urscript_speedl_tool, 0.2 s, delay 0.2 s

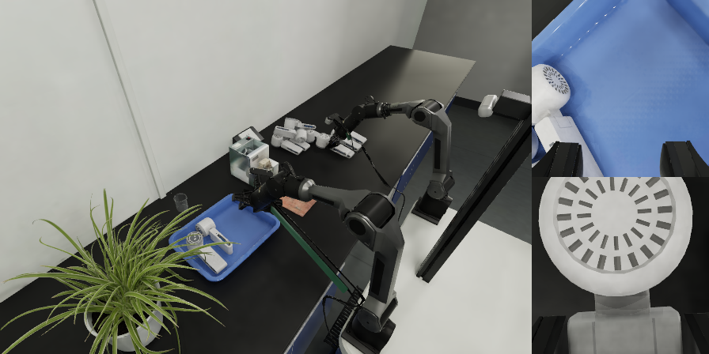R 307 755 1137, -39 88 26, 63 5 78, 44. L -54 694 673, -43 81 39, 90 38 21, 35. Camera 842, 0 64 77, 100 0 0

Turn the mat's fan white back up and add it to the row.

speedl(in_tool([0.000, 0.000, 0.000, -0.02, 0.00, 0.00]), a=5) # right
rq_move(255) # right
speedl(in_tool([-0.046, -0.097, 0.022, -0.02, -0.02, -0.70]), a=5) # left
rq_move(162) # left
